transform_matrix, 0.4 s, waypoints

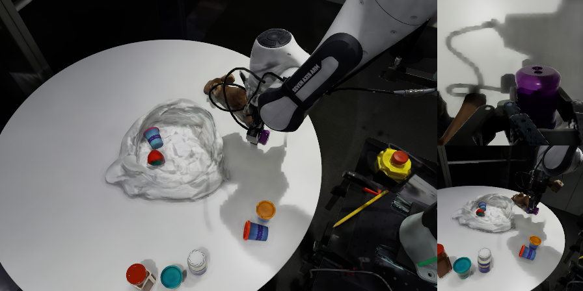R 491 -66 77, 0 0 -100, -12 99 0, 46. Camera 304 468 866, 28 -47 -84, -86 -51 0
matrix: -0.993 -0.118 -0.003 0.491 -0.118 0.993 0.000 -0.066 0.003 0.000 -1.000 0.077; gripper: 0.046

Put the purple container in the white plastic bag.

matrix: -0.845 -0.535 0.001 0.595 -0.535 0.845 0.002 -0.007 -0.002 0.001 -1.000 0.111; gripper: 0.007
